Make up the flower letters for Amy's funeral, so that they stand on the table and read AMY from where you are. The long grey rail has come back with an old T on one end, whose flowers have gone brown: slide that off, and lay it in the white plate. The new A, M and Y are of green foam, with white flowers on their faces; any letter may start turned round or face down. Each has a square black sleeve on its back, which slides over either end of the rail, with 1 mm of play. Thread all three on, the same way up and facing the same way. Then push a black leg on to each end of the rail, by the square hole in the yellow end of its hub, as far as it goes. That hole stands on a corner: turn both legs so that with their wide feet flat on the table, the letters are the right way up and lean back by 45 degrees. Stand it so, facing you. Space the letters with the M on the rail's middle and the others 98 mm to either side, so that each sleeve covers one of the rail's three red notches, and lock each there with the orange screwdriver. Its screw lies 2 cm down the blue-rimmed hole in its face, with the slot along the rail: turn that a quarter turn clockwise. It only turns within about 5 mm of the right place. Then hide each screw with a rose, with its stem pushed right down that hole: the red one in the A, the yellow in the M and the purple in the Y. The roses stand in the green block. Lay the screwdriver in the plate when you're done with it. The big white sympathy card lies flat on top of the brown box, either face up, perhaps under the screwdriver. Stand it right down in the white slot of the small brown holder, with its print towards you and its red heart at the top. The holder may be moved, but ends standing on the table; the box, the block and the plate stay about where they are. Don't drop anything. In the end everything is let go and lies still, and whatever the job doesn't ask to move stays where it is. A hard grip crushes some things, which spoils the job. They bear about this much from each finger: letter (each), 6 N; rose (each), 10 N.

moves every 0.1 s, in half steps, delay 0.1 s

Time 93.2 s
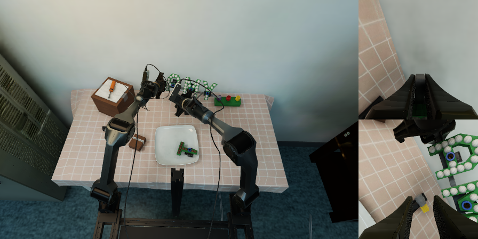C557 R514720418492570571534435568028 L484724451526564572522423560012

R635490553522524417500
R608474545521522437500
R567478526514514465500
R541488512508510482500
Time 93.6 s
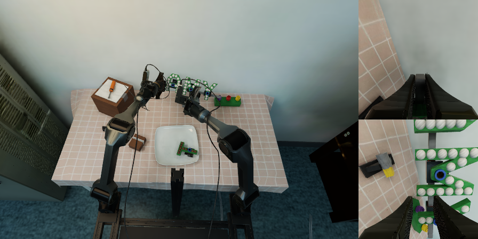C557 R529716425518561577514421559028 L484724451526564572522423560012

R525496504505508493500
R520500501502508496500
R518502499500508497500
R518504499500506497500
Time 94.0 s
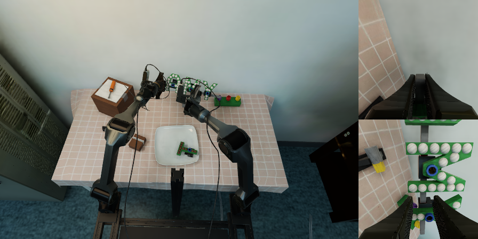C557 R530715425519559578514419558028 L484724451526564572522423560012

R516504499
R511502501
R507502499
hold
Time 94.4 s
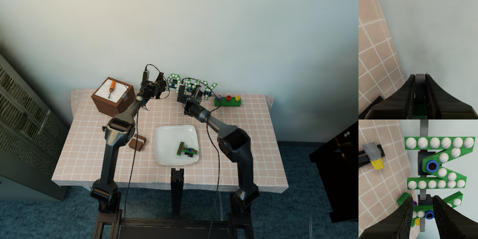C557 R531715425521559578514419557028 L484724451526564572522423560012

hold
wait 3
R513510518497500503500
R528522537496498504500
R533532551497498506500
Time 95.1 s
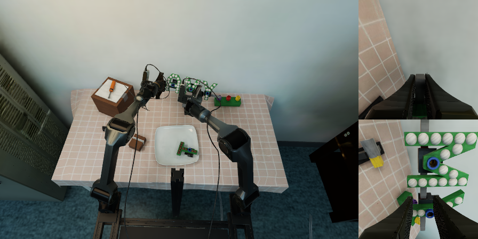C557 R535717427523560577515420558028 L484724451526564572522423560012

R524534556497496508500
R508530550500494508500
R497524544501494507500
R490518534503494506500
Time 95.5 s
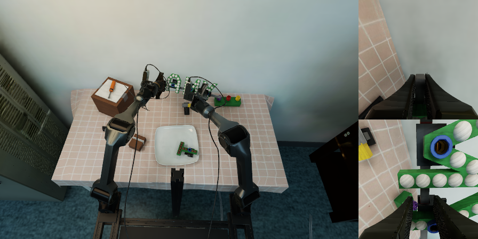C557 R540724435522562576516421560028 L484724451526564572522423560012

R490512528501496504500
R492504518
R492498512
R493496507501496504473
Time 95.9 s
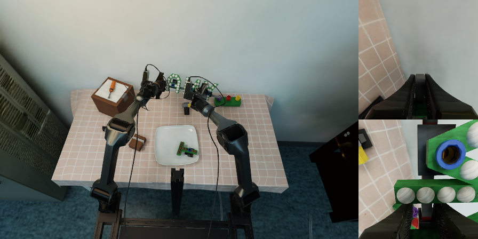C557 R540726437522562576515421560028 L484724451526564572522423560012

R491496505501496504473
R490496504501496504487
R489498502500494503489 L500496503
R489498502500496503489 L500496503
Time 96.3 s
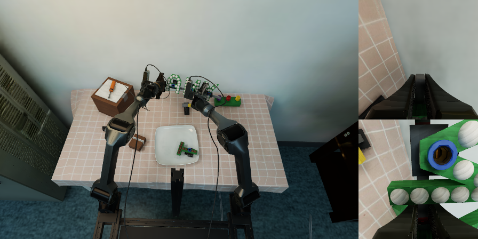C557 R540726438521562576517421559012 L484725451526565571522424561012

R489496502501496501489 L500496503
R491496502 L500496503
R494498503 L503496503
R494498503 L503496503
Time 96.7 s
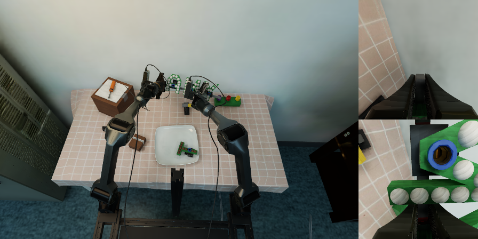C557 R540726438521562576517421560012 L484725451526565572522424561012

R494498503 L501498501
R494498500 L501498501
R494498500
R494498500
R494498500
R494498500
R496498501
R494500500
R496500498
R496500498
R497500500
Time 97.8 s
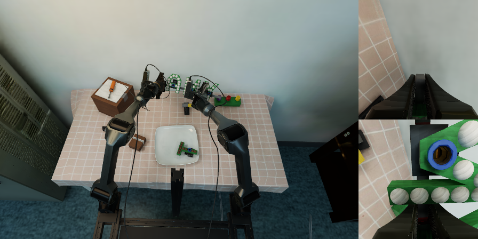C557 R540726438520561576517421559012 L484724451526564572522424560012

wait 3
L500500500500500500518
L499500501500500500518
L499502499500502500513
L497512494496502504500
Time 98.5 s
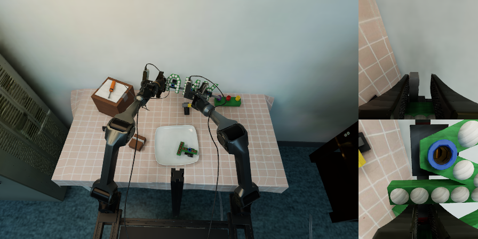C557 R540726439520562576517421559012 L484722452527562573519422560029

R503498497 L497514494497504506500
R503498497 L497512494497502506500
R501498499 L497512494497502506500
R501498499 L497512494
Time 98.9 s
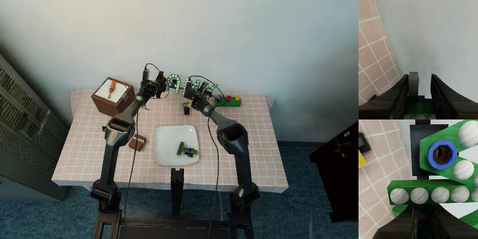C557 R540726438519562576517421559012 L484722452527563573520422559029

R503498500 L491498478
R503498500 L485482462
R506498500 L478462444
R511498501 L476448432501502504500
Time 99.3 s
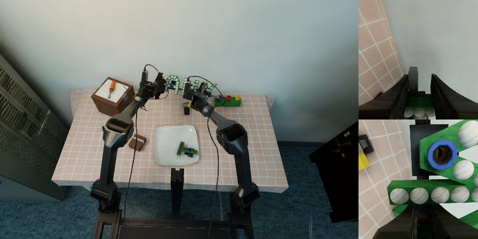C557 R538726438518562577514421560012 L482720446526565572521424561029

R514498503 L465474426502524538500
R514496503501506504490 L454514420501542572500
R512498486497514511490 L445560422498560599505
R513502469492520515490 L440586425493566612505
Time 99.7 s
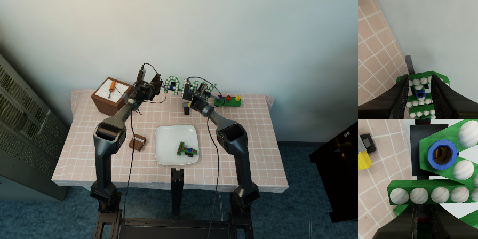C557 R538727437519563576514422561012 L476714435522567571552430550031

R514510441483530523490 L435590429488574614505
R515512421480536529490 L432584429486576613500
R509512400476542533490 L428576427485580611500
R505516387473546536490 L424572426481580610500
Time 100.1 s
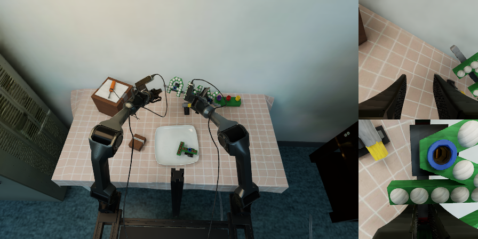C557 R541732423524575561539435565012 L463726423504578562598486511035

R501518380470546533490 L421566426478582607505
R500518378469544531490 L417562424474584605505
R496518377468544530490 L417556424470586603505
R490518376468546530490 L414550424468586602500
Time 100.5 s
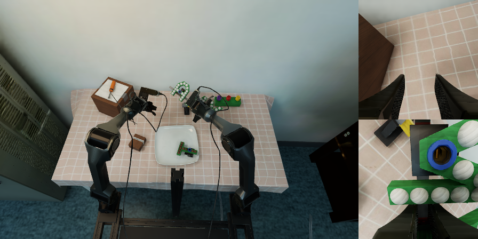C557 R541736404524587543562452562012 L452731413490582557589533468041

R476518384467554535490 L411544424463586599500
R464518392467560541490 L413538422460586596500
R450510427475568550490 L411532424456588594500
R441502456481572553490 L411528424453588594500
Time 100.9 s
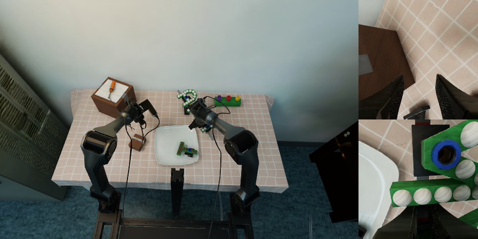C557 R535740386514597520588478543012 L439734403475582552535558426042

R434490490489576553490 L411524427449588593500
R430478515495578554490 L410518428446586592500
R432472538496578552490 L411512429442584591500
R431472552498578554490 L411508429439584591500
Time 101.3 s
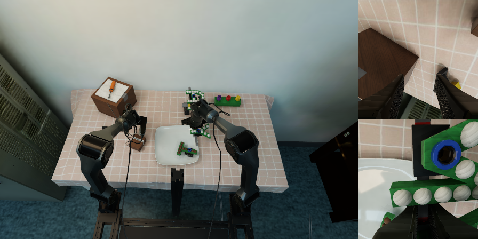C557 R521737386491599514599510494012 L427735393461578548460532414042

R430464572503578554490 L417502432438580586500
R431454585508578553490 L421500437437576585500
R436446596510572553490 L434498449446562571500
R442440599512566552490 L444498456455548557500
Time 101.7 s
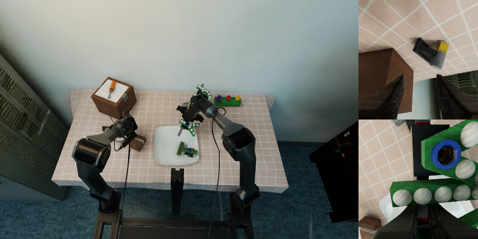C557 R510732397475594523584533457012 L418735386451574545425490434042

R450442594515554546490 L462498470471526537500
R459444586516544542490 L474502478482510522500
R469454569516530532490 L480504483489500515500
R476460557514522525490 L481504485492498512500
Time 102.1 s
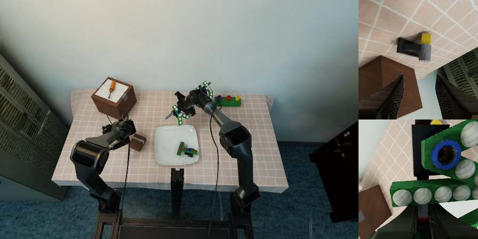C557 R501723412463584539557554438012 L416734384448573545419476446042

R486472538511512515490 L482504484492496512500
R492482524510504508490 L482506484492496510500
R498488515508500503490 L485506487494496508500
R498490513507498502490 L489506491494498505500
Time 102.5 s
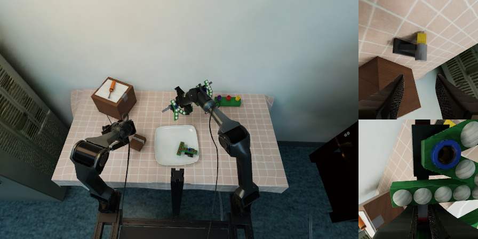C557 R500722414462582542552557436012 L414734383446572543421473446042

R498492513507498502490 L493506495
R499492511507498502490 L497504497
R498492510507496502490
R501494507
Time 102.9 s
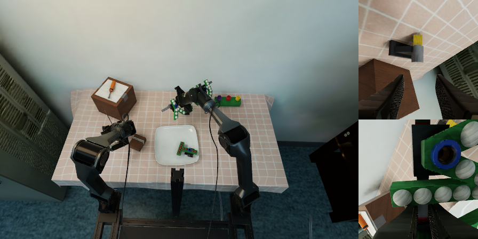C557 R500721416461581544551559437012 L414735382444572542421471446042

R500496503
hold
hold
hold
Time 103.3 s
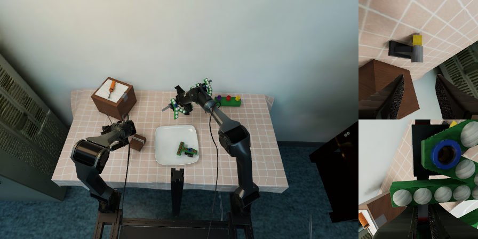C557 R500721416460580544552559439012 L414735382444572542421470446042

L487522512
L473542524501500499500
L466556534
L466558539504502496500
L470550535504504496500
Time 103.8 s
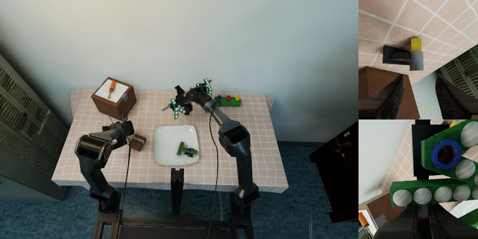C557 R500721416460580544552559439012 L407744386443572541422468447042

L473542530504504496500
L482530525504502496496
L488522519
L495512513
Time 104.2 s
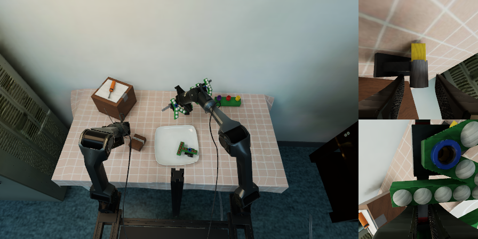C557 R500721416460580544552559439012 L404749389444571542421468447039

L499504511504500496500
L502504509504500496461
L502504509503500494461
L502502509503500494477
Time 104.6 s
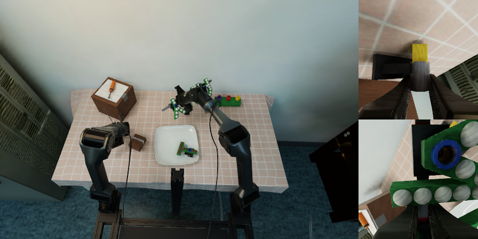C557 R500721416460580544552559439012 L403749389444571542421468447024

L504502507503500494477
L503502506502500496477
L504502504
L504502504
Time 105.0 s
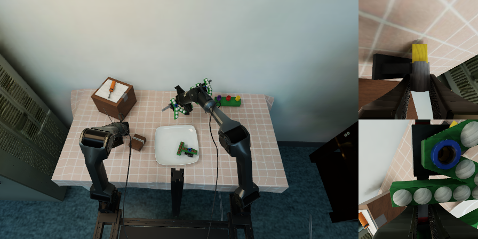C557 R500721416460580544552559439012 L403749390444571542421469447024

L506502503
L504502502
L504502502
hold
L504480502503498497490
L507458502506498497490
L539438510525482483490
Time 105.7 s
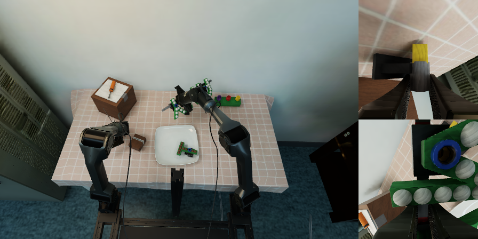C557 R500721416460580544552559439012 L405747391447573543420474445024

L566424519545466470490
L598422521564450452490
L614426518575436440490
L623430507575430428490
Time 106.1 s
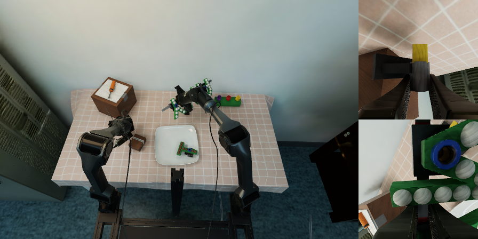C557 R500721416460580544552559439012 L423737395455570555436517425024

L625432500573428420490
L625432489565428414490
L625432480561428409490
L625432470554430405490
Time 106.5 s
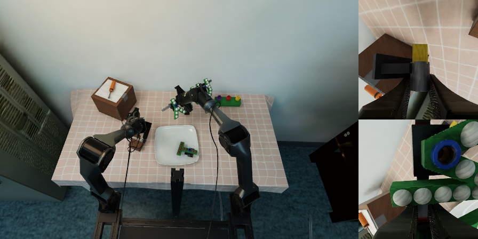C557 R500721416460580544552559439012 L445728395467568565487565425024

L623432463547430400490
L611436458538436405490
L600440458528440412490
L572454475518456437490
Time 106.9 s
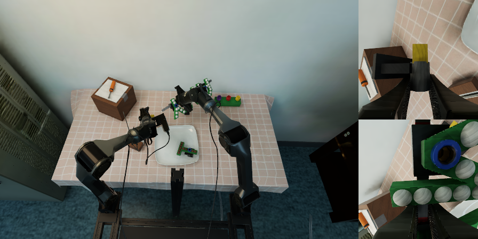C557 R500721416460580544552559439012 L463722389479568570540571442024

L551464491510470461490
L523476498506484483490
L504486499503490494490
L493492495500492500490
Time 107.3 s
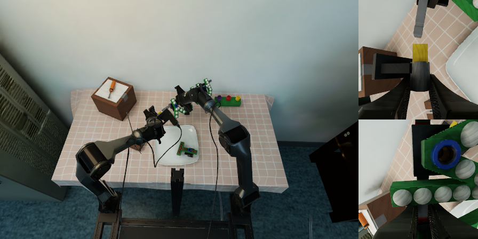C557 R500721416460580544552559439012 L471718389484569571558565450024

L492492497501494501490
L492490497
L492492497
L492492497
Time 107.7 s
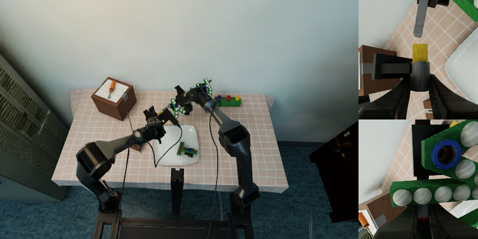C557 R500721416460580544552559439012 L470718388482569570559565451024

L496492498
L497492500
L500492500
L500494500
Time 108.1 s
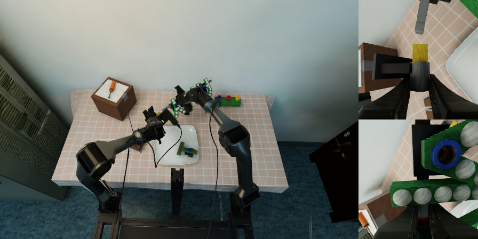C557 R500721416460580544552559439012 L470718388481569570559565452024

L500494500
hold
hold
hold
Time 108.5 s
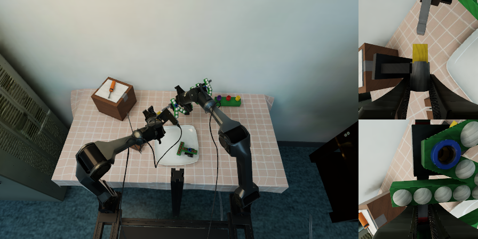C557 R500721416460580544552559439012 L470718388482568571559565452024

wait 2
L505504506500498500490
L512506513500496497490
L514506512
L512510510
L511510509
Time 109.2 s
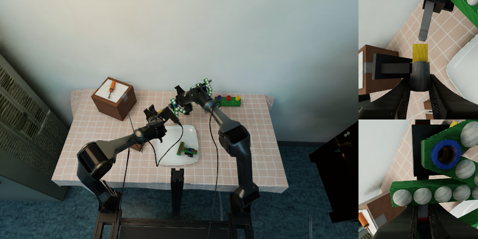C557 R500721416460580544552559439012 L472717390482568571561565454024

L512510510
L511510509
L510510508
L505512506
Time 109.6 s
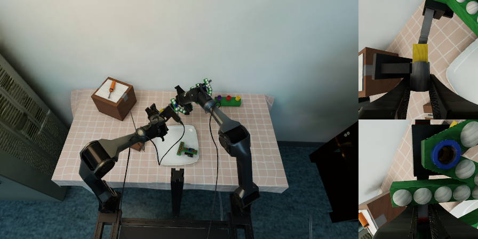C557 R500721416460580544552560439012 L473716391482567572561565455024

L504512504
L498512507
L495514510
L495514513
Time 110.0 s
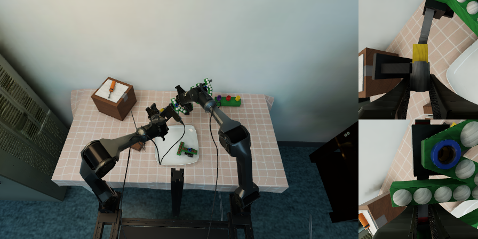C557 R500721416460580545552560439012 L473716392481567572561565455024

L492514515
L494512517499508501490
L498512518499516499490
L502512520500528497490
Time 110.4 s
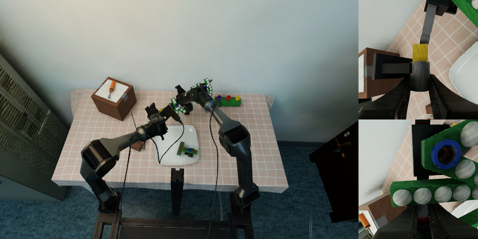C557 R501720417460580545551560438012 L472717394483567572558566452024

R497502497 L505510517500540497490
R496502496 L509508516502544496490
R496502496 L512508513502544496490
R496502496 L514508509502530496490
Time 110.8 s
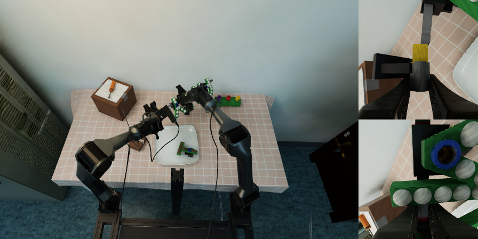C557 R501720417461580545551560439012 L471718397498567574547566442024

R495502494 L515508505500518494490
R496502496 L513508502500508494490
R496502496 L514506501500506494490
R496502496 L514506501500506494490
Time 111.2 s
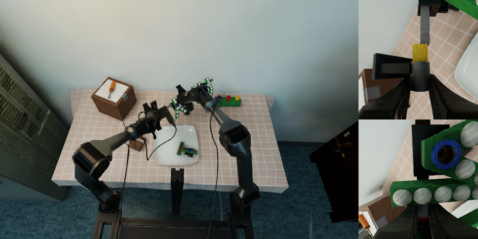C557 R501720417461580545552560439012 L471718397500567574545566440024

R496502496 L513506502500504494490
R496500496 L511506501499504496490
R494500497 L511504501
R494500497 L511504501
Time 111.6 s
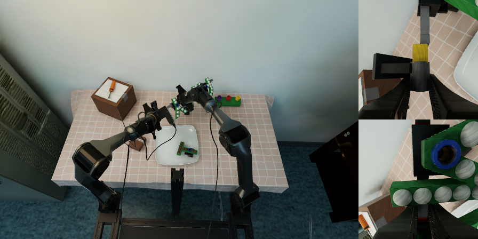C557 R501721417461580545552560439012 L472718397502567574546566440024

R494500497 L508502500
R494500497 L508502500
R494500497 L508502500
R494500497 L508502500
